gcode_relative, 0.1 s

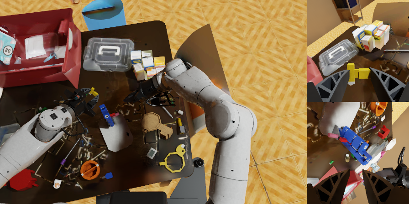R 481 89 242, -16 81 -57, -70 32 64, 23. L 495 233 248, 73 -37 -57, -59 -77 -25, 41. Camera 69 -40 1194, 38 2 -92, 1 -100 -1

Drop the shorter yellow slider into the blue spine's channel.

T1 G91 G1 X0.0 Y0.0 Z0.0 A0.0 B0.0 C0.0 S22.6
T2 G91 G1 X-1.0 Y-7.8 Z-3.1 A0.0 B0.0 C0.0 S0.0
